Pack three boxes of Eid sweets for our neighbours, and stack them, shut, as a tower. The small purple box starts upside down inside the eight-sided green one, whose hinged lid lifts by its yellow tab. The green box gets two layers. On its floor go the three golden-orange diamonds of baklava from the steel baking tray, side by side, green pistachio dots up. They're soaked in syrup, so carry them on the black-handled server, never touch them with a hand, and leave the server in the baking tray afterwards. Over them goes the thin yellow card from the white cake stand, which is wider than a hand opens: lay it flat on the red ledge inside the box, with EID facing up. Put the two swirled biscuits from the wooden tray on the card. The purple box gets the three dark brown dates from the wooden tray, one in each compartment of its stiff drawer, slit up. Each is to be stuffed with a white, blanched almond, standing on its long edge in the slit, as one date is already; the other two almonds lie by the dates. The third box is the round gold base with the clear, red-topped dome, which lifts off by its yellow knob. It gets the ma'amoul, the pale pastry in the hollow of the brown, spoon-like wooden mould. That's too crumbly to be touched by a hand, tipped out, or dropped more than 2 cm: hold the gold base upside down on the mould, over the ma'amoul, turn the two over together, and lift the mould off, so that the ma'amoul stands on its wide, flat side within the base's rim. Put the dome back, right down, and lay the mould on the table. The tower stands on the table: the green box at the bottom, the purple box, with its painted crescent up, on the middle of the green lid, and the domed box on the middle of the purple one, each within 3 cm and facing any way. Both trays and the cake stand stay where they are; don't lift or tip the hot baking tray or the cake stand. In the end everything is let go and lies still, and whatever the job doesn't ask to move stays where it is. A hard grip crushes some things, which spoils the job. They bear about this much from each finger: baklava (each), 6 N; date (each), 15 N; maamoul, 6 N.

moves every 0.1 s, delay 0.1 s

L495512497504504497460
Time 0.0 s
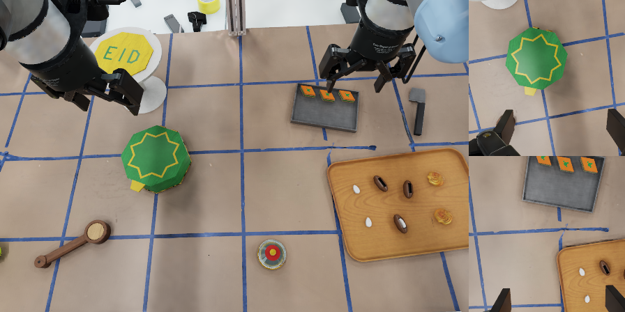C566 R551629340496600496600504500087 L442612321505599508599496485088

L491523495508509495460
L483542490515516491460
L477558486520522488490
L473571483524526485460
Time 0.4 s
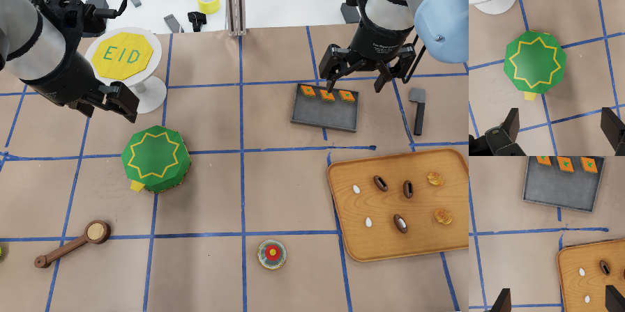C566 R551629340496600496600504500087 L440617320510599514597493479072

L470579481526529484460
L469584480527530483460
L469586480528530484460
L470588480528529484460
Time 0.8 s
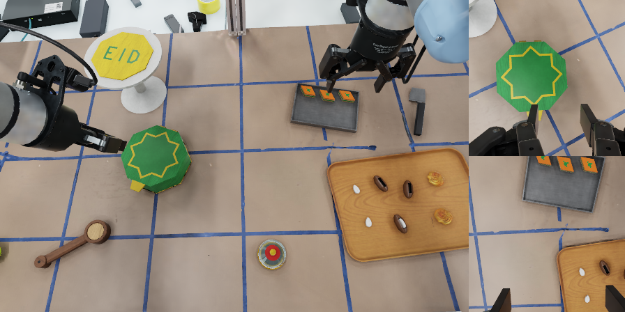C566 R551629340496600496600504500087 L433636315528592528588487455037

L471588480528528484470
L472588481527527484484
L472588481527527484492
L474587482525525485495
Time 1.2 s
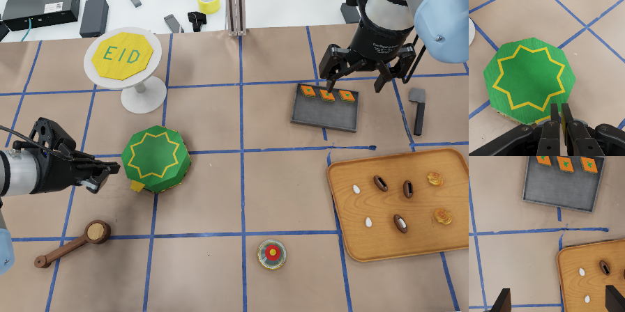C566 R551629340496600496600504500087 L426657311548579537572488432004

L474585482525524485500
L478574485521521487500
L482564486518518489500
L488544490513512492500
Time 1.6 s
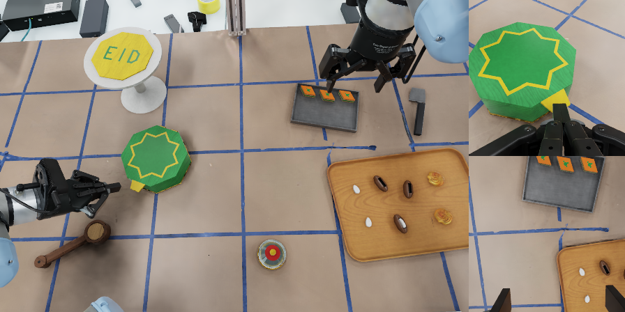C566 R551629340496600496600504500087 L419678307565565539555495417001

L493528494508507495500
L496515497505504497500
L498508498502502498500
L499504499
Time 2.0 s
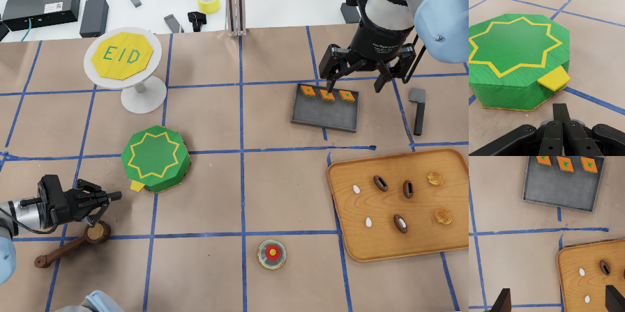C566 R551629340496600496600504500087 L417686305571558539548500412001

hold
hold
hold
hold
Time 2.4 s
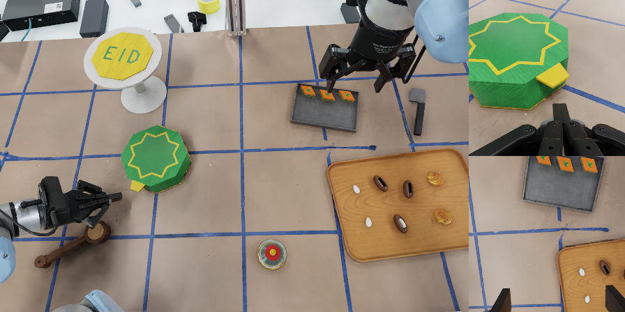C566 R551629340496600496600504500087 L417687305572557539548500412001

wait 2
L508504504
L516509508
L525515512
L532520514500499500500
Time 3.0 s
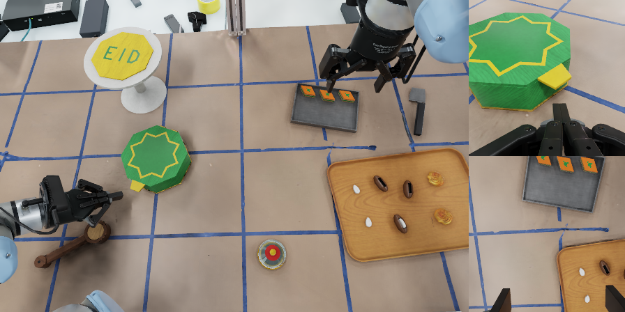C566 R551629340496600496600504500087 L418688306572557539548500412001

L529510512
L524498509
L517481506
L511467504
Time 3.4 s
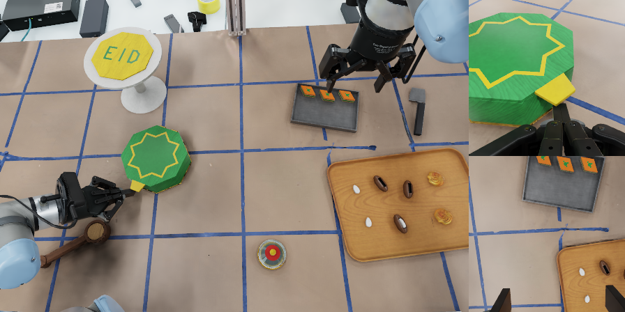C566 R551629340496600496600504500087 L424690309572557540549500413001

L508452507
L507441510
L509432517
L511427523
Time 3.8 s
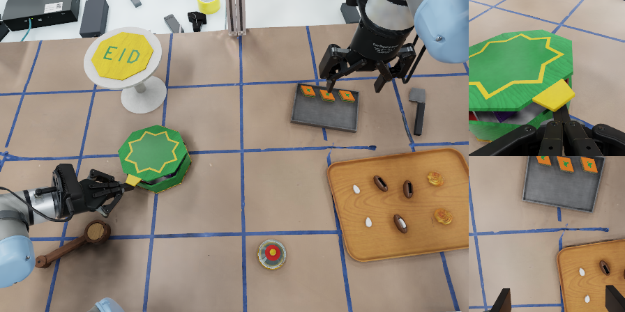C566 R551629340496600496600504500087 L426680311572557540549500413001

L514426531
L517427538
L520432546499501503500
L522436553497501506500
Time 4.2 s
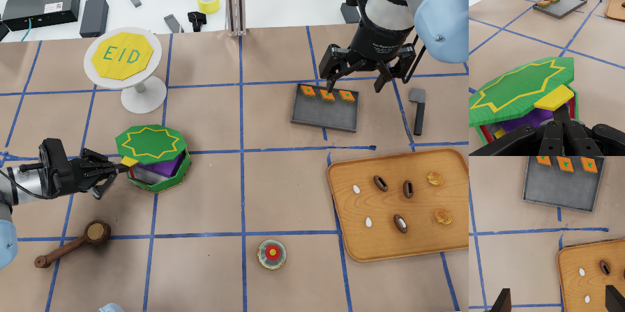C566 R551629340496600496600504500087 L429663318572557540549500413001

L525444560495501511500
L526451565493500514500
L528460570492500516500
L529468573491500518500
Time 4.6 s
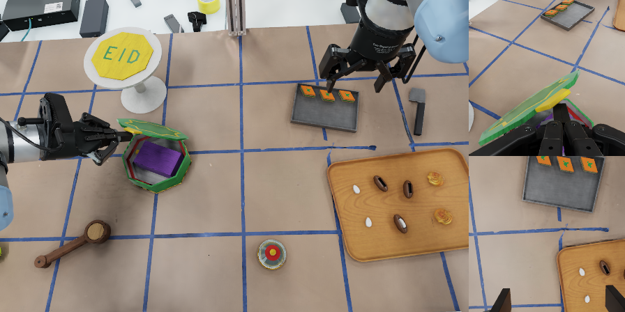C566 R551629340496600496600504500087 L434649331567564537548500412001

L529478572491500517500
L528486569492500517500
L525493561493500514500
L522498553494500513500
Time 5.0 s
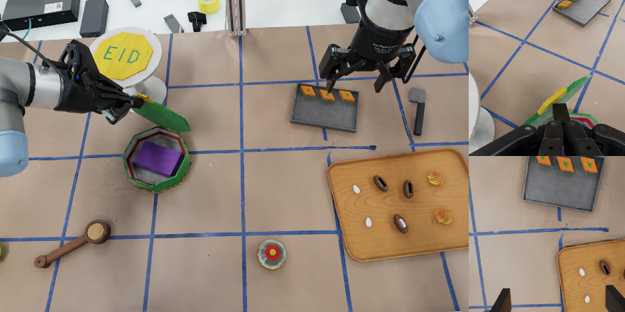C566 R551629340496600496600504500087 L440643348557576531548500412001

L516501537495500509500
L511502524497500506500
L506502513498500503500
L503501506
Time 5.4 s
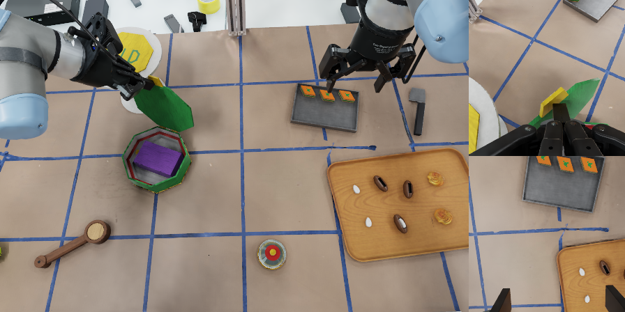C566 R551629340496600496600504500087 L445643358551581528548500412001

L502501503
hold
hold
hold
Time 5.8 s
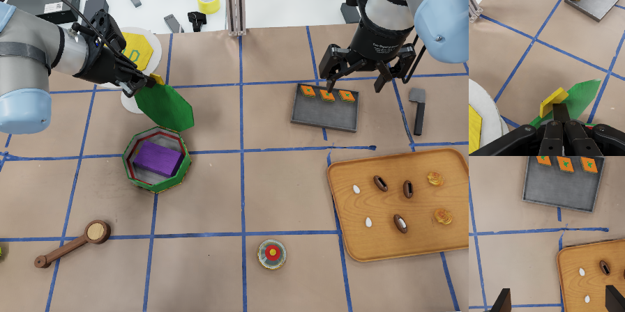C566 R551629340496600496600504500087 L445643359550582528548500412001

hold
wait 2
L494493494500502501540
L488486490500504503540
L484491480500512509540
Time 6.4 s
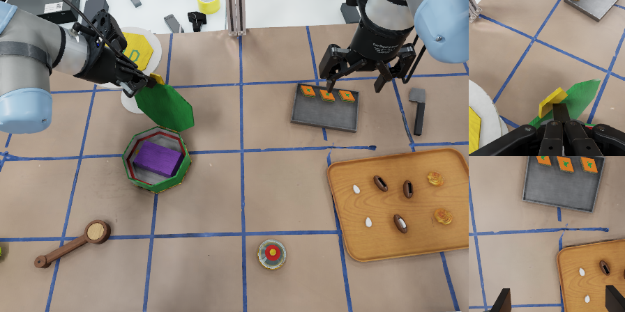C566 R551629340496600496600504500087 L445643359550582527548500412001

L480497472500519515540
L481508466499526520540
L482517462499531524540
L484524460498534525540
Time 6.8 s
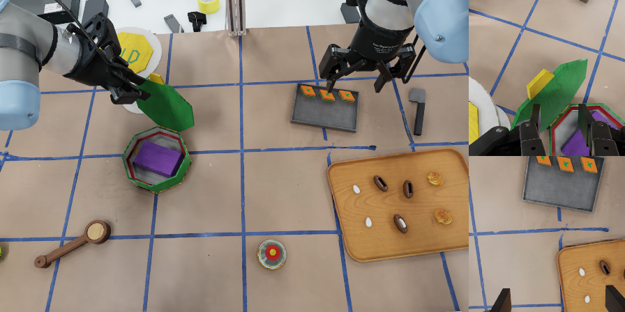C566 R551629340496600496600504500087 L441643353544587520535504407040

L484528459498536526540
L484532459498537527539
L484535459498537527527
L485542460498536527513
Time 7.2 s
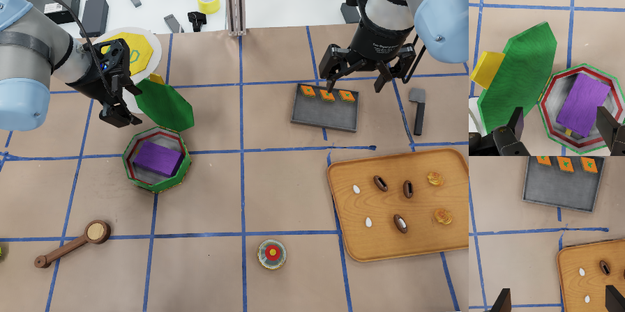C566 R551629340496600496600504500087 L437649344529595508506507400076

L486547462498535526505
L489558471499530522500
L492567480499526519500
L496566490499518513500
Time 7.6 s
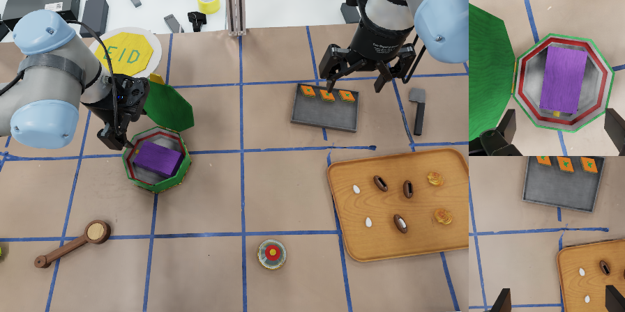C566 R551629340496600496600504500087 L434660335509600501476504403084

L499561498499511508500
L500544501499506505500
L501528502500503502500
L501516501
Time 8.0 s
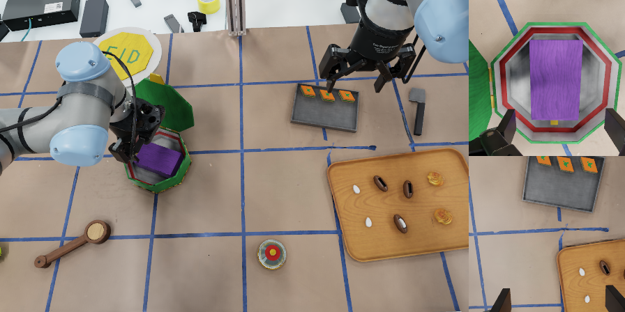C566 R551629340496600496600504500087 L433675334500600500465500406084

L500508500
L500504500
L500502500
hold
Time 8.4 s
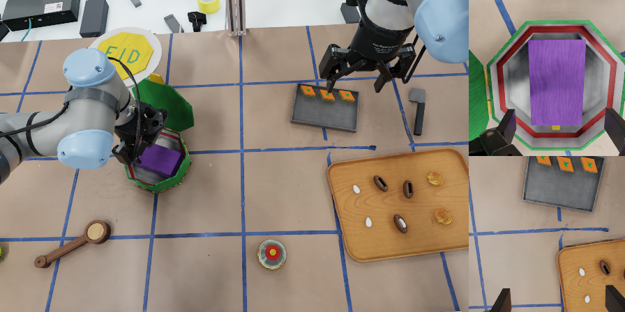C566 R551629340496600496600504500087 L433677334500600500464500407084

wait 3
L505506498
L511513496
L517522493
L521528492
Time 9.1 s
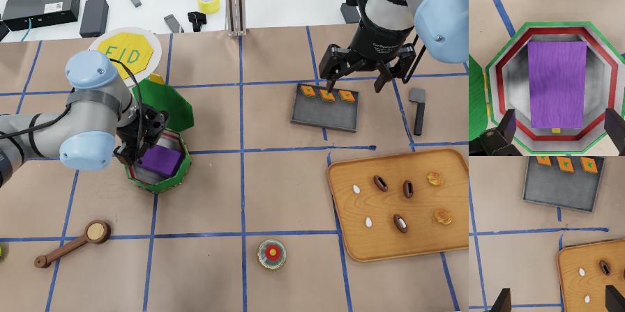C566 R551629340496600496600504500087 L434679334500600500464500407084

L519533492
L517535493
L512534495
L507533497
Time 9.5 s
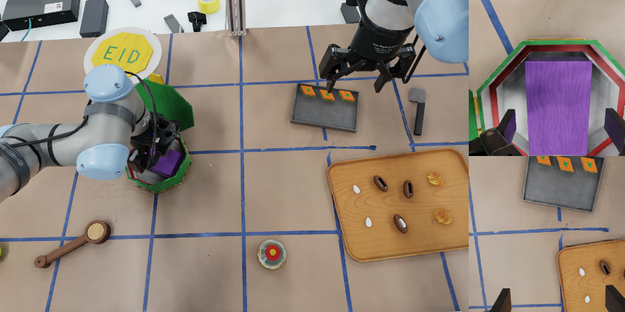C566 R551629340496600496600504500087 L439686332500600500464500407084

L504526498
L502520499
L501512499
L501507500
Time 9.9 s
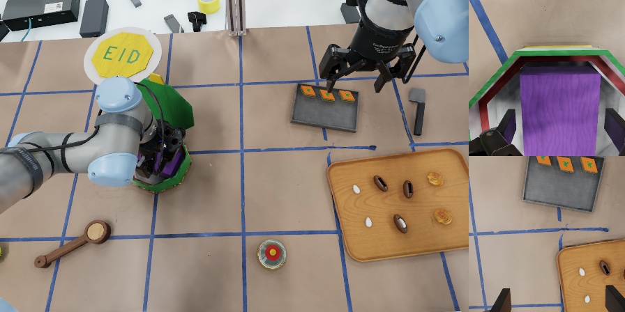C566 R551629340496600496600504500087 L440693331500600500464500407084

L500503500500500500475
L500501500500500500475
L500500500500500500475
hold
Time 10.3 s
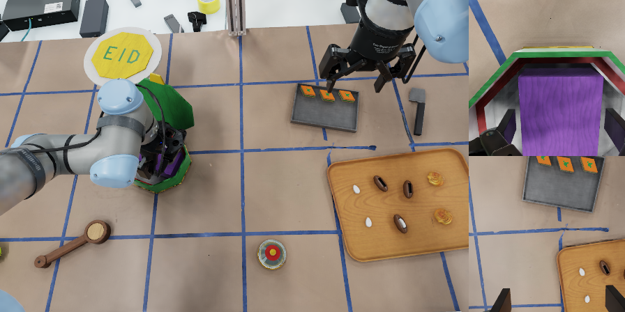C566 R551629340496600496600504500087 L440694331500600500464500407080

L500500500500500500485
L500500500499500500490
L500500500499500500490
R493499496507496504500 L500489500499500500490
R487497491514493507500 L500477500
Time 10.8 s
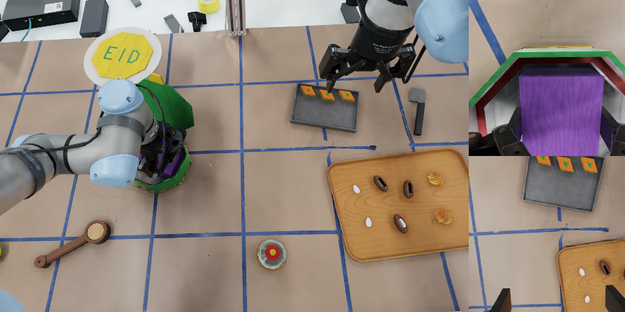C566 R551629340496600496600504500087 L440694331500600500464500407071

R479496486523489512500 L500462500
R474494482529486515500 L500449501
R470494479533484517500 L498435496
R467494477536482518500 L496426492
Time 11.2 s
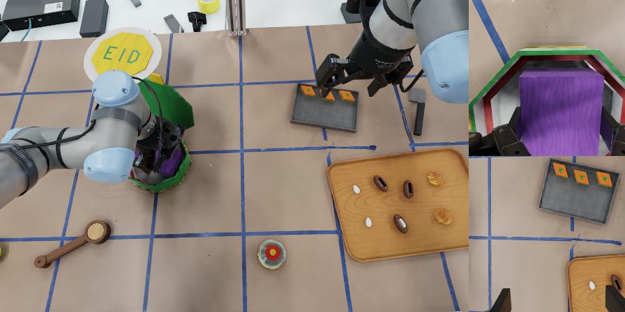C566 R547629337488599511599511508087 L440687331500600499464499407071

R466494476537482518500 L501417488499500496490
R466494475538481519500 L506412485497501492490
R465494474538481519500 L520416486492502483490
R465495474538481519500 L532422488488503475490
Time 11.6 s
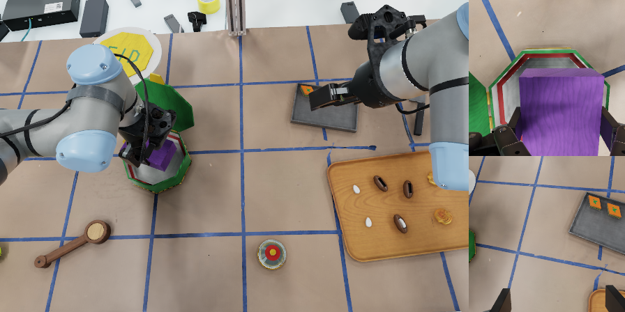C566 R539628332469588537594521528087 L441669328503600498463499407071

R465495473538481519500 L543430490484503468490
R466496473538481518500 L550436493482504463490
R466496472538481518500 L555441495481504461490
R466497472538482518500 L557446496480504459490
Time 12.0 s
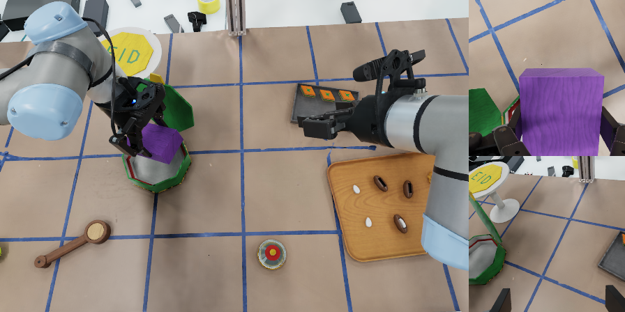C566 R530627326447563556583523551087 L452651325530594483459496409071

R468497473535483517500 L557449497480504459490
R470499474533484516500 L557452498479504459490
R473499475529485515500 L557454498479504459490
R475500476527486514500 L556456499479504459490
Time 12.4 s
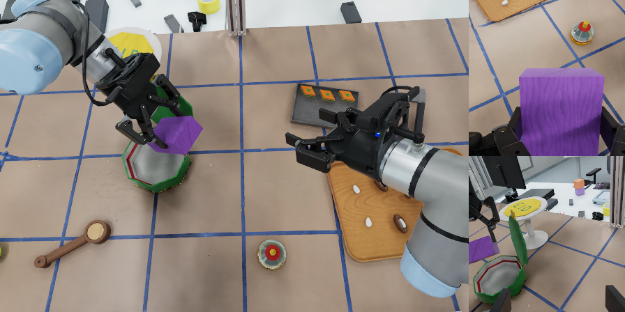C566 R523626321433540563573517566087 L464641324555577468455495411071

R476501477526487513500 L556459499479503459490
R477501478525487513500 L556461500479503459490
R477502478524487512500 L556463500479503459490
R478503479524488512500 L556465500479503459490
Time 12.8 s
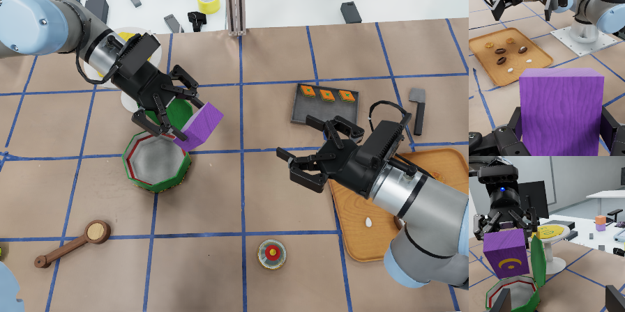C566 R516626316422515561562508578087 L479630323577543453449496414071

R483504483518491509500 L553468500480503462490
R489504488512494506500 L550470500481503464490
R493504492507496503500 L537478501486502474490
R497503495503498501500 L524485502491501483490
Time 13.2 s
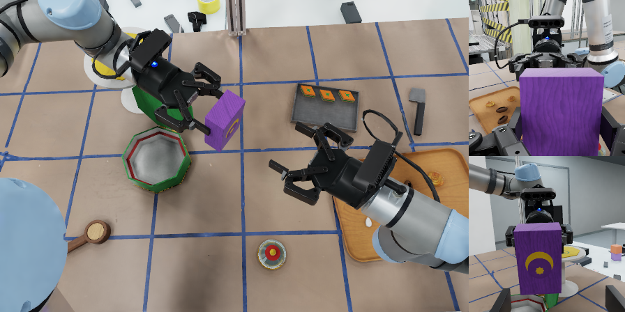C566 R513626312417502556556501583087 L490623322583513446446498416071

R498501498 L514491502495500490490
L507495501498500495490
L503497501
L501498500
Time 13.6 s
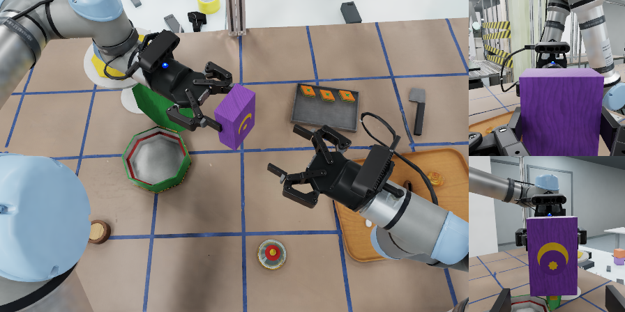C566 R512627311417500555555500583087 L495621323583500445445500417071

L501499500
hold
hold
R493499505501500501500
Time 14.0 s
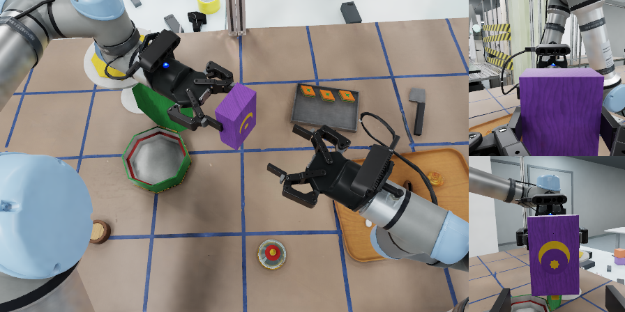C566 R512627312417500555555500583087 L495620323583499445445500417071

R485499510
R473498518
R464499524502500502500
R461499526
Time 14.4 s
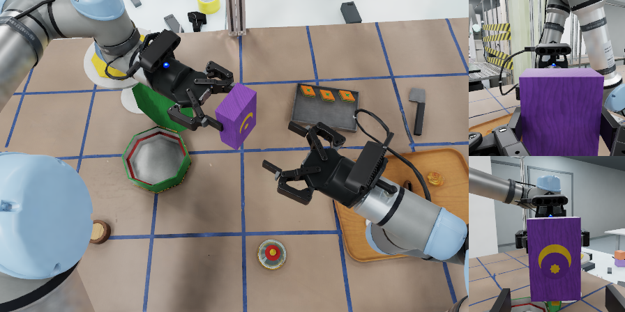C566 R508626314417499555555500583087 L495621323583500445445500417071

R460499527
R463499524
R467499522
R475500517
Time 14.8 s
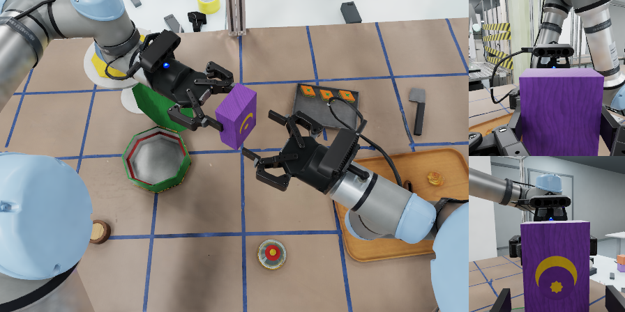C566 R500626320417498555555499583087 L495621323583500445445500417071

R482500512
R489500507
R493501504
R497501502500501501472
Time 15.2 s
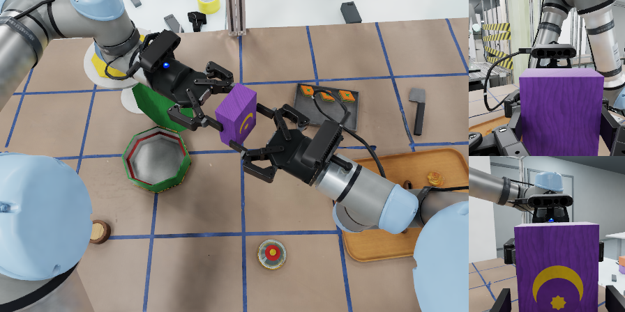C566 R495626323417498555555499583087 L495620323583500445445500417071

R498501501500501501472
R499500501500501501472
hold
R500500500500500500482
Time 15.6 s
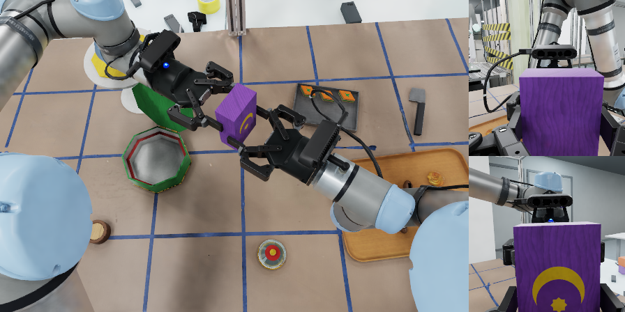C566 R494626323417497556556500583074 L495620323583500445445500417071

R500500500500500500489
R501500500500500500489
R501500500500500500489
R501500500 L500500501500500500514
R500500500 L500500501500500500514
